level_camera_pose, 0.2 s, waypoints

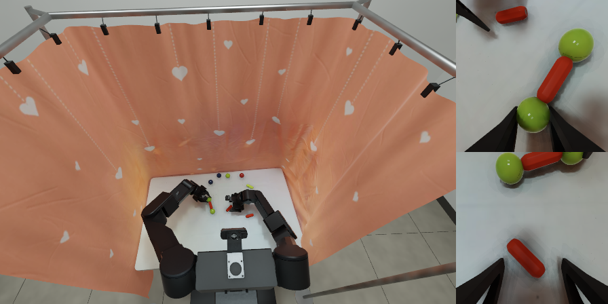R 12 1227 537, -58 81 0, -3 -2 100, 61. L -139 1225 585, 62 77 -13, -58 35 -74, 33. Camera 1252, 0 78 63, 100 1 0
R503807384442581500497498600061 L465806396562577487442535426033

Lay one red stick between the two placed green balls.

R502809382441581498496500600063 L465806396562577487442535426026
